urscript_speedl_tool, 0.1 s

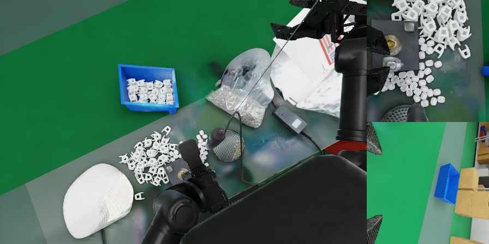R 274 744 502, -63 56 54, 65 1 76, 95. L 32 926 42, -12 97 23, 91 2 41, 21. Camera 981, 0 98 22, 100 0 0

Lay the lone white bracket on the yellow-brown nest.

speedl(in_tool([0.000, 0.000, 0.000, 0.00, 0.00, 0.00]), a=5) # right
rq_move(0) # right
speedl(in_tool([-0.007, -0.105, 0.006, 0.02, -0.11, 0.75]), a=5) # left
rq_move(195) # left
